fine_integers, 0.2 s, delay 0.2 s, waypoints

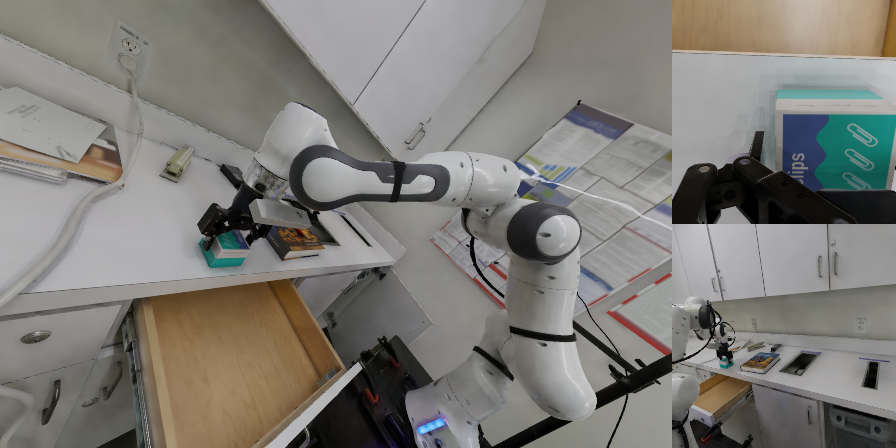R 572 420 26, -4 1 -100, -1 100 1, 88. Camera 241 692 356, 46 -84 -29, -59 -53 60
57201,42005,2586,151,-31035,-106,8778

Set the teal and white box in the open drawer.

57654,41957,2503,237,-31427,-3,8795
